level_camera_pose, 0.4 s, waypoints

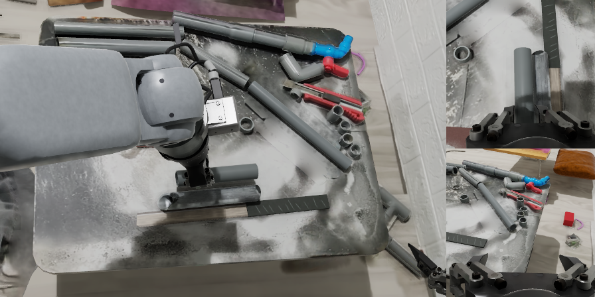R 504 742 190, -30 59 75, 93 1 36, 97. L 155 817 290, 35 93 5, 17 -1 -98, 26. Camera 863, 20 90 38, 98 -22 0
R626686298470559575593501536097 L539704322535593505517499402026

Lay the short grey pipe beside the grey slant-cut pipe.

L539704323535593506516500401020
